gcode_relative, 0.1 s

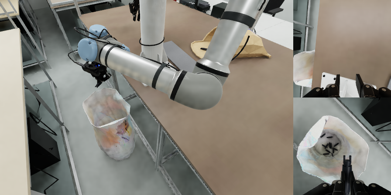R -382 7 50, -20 16 -97, -61 75 25, 11. L 11 247 238, -26 2 -97, 96 12 -25, 33. Camera -474 -682 634, 34 57 -75, 85 -52 -2

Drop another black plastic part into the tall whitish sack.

T1 G91 G1 X0.6 Y0.0 Z0.1 A0.0 B0.0 C0.0 S0.0
